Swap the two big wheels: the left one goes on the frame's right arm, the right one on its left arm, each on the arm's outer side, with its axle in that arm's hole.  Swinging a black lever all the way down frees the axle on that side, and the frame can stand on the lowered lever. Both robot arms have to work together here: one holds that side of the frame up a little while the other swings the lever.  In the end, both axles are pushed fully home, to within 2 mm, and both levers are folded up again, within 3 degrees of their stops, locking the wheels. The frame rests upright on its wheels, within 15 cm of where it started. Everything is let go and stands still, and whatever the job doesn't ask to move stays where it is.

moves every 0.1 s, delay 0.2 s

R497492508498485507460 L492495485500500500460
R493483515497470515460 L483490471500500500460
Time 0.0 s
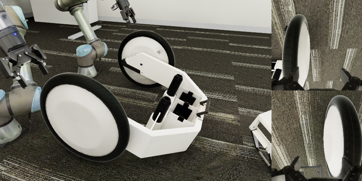C529 R421579401543589486536496593087 L499576607543589483537500593087

R491476520496458520460 L477485459500500500460
R491477520496458520460 L477485460500499500460
R491477520496458520460 L477485460500499499460
R491477520496458520460 L477485460499499499460
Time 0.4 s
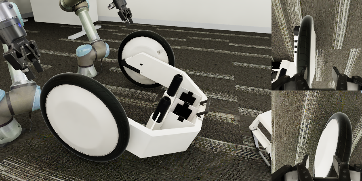C529 R419573407530595497501503600050 L493573597543589483537500593051

R493480517496458517466 L477485460499500499463
R496483516496457515482 L477486459499501500478
R503489513496455509492 L477490458499502500493
R508493511497454505500 L478492458499502499500
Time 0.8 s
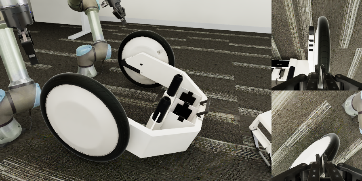C529 R416565413507600502449502586004 L484567582544588483537500593004

R512498508499454501500 L478495457498503498500
R513499507500454501500 L478496457498503498500
R514500506500454500500 L479501456497505498500
R514499507500453500500 L480503456497506497500
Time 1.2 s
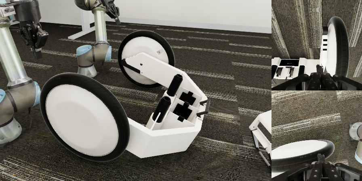C529 R419563417500600500410500544000 L476565567544587480539501592000

R514499507500454500500 L481508456496508496500
R515499507500453500500 L481510456496508496500
R514500507500454500500 L482514456495509496500
R514500507500453500500 L482515457495510496500
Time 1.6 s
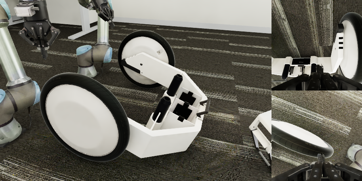C529 R424563420500600500401500487000 L469566551546585472547503588000

R514500507500454500500 L483517457494511496500
R514500506500454500500 L483518457495511495500
R514500506500454500500 L484519457494511495500
R515499507500454500500 L483519458495511495500
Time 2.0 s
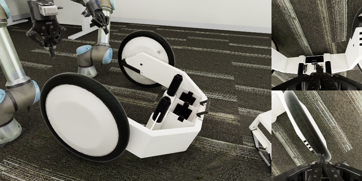C529 R429563422500600500425500434000 L462572535546580461558507581000

R516502508499454502500 L484518458494512495500
R517504510498454504500 L483519458495512495500
R521514515495456511500 L484519458494512495500
R524520520492458516500 L483519458494511495500
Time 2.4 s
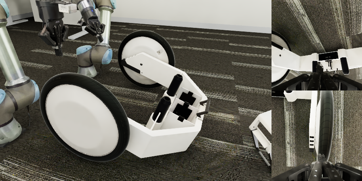C529 R434563425498600499474499403000 L456578520544574449569508571000

R527529525488462522500 L483519457494511495500
R528530527486463524500 L483519457495511495500
R530532528484464525500 L484519458495511495500
R530532528484464525500 L483519458494511496500
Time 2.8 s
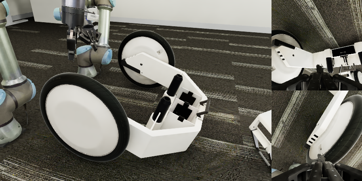C529 R442571432481597484527489404000 L450585504540567437579509560000

R530535526484465525500 L483520458494511496500
R530538526484465526500 L482520458494512495500
R527547522484472526500 L483520458495512495500
R524556519484478526500 L483519458495511495500
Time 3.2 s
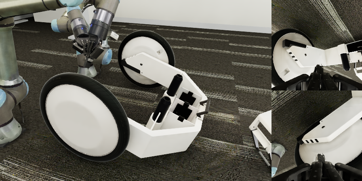C529 R453583442466582453569488429000 L444592489534560427587508548000

R516565509484492522500 L484519458495511495500
R510567502485501518500 L483518458494511495500
R503568494486512512500 L483518458494512495500
R501568492487515510500 L483518458494511496500
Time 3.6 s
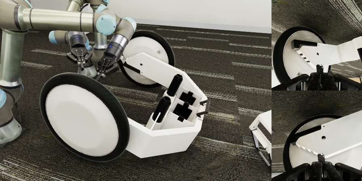C529 R461604447458558430586500448000 L438599474527552419594505534000

R499568490488518508500 L484519458494511495500
R499569490488518509500 L483519458494511495500
R499544493492511506500 L489512473496507497500
R500519497496504503500 L496505488499503499500
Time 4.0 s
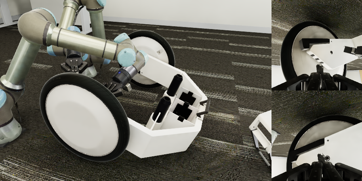C529 R461628445438540432574501433000 L432605458517545412598501520000

hold
hold
hold
hold
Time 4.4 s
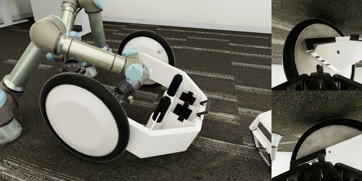C529 R461636443432534435570500428000 L430608453514543411599500516000

L495508484
L491518468
L487526455
L487527455
L489522472
